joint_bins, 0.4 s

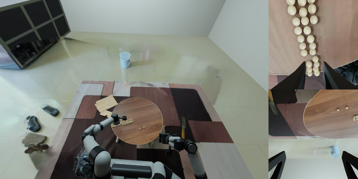R joints 49 77 111 -141 19 -68 -90, 278 -256 335, 57 -2 -82, 1 100 -2, 89. L joints -51 36 -63 -85 -6 47 -60, 494 188 57, 2 -2 -100, -98 -21 -1, 27. Camera -82 5 1218, 69 1 -72, 6 -100 4

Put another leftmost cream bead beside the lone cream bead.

128 128 128 128 128 128 128 252 131 127 128 134 125 122 128 79
